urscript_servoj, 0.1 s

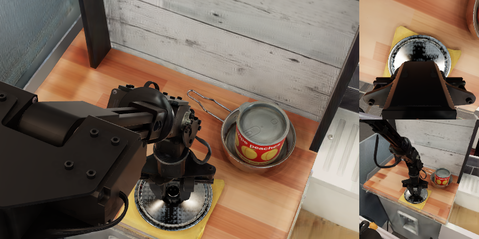R joints 3 15 39 -1 36 -18, 250 17 22, 1 0 -100, 40 -92 1, 18. Camera 1 -121 621, 48 25 -84, 46 -89 0
servoj([0.0603, 0.2540, 0.6738, -0.0177, 0.6340, -0.3218])
rq_move(160)

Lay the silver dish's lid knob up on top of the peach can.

servoj([0.0604, 0.2540, 0.6741, -0.0177, 0.6332, -0.3218])
rq_move(255)
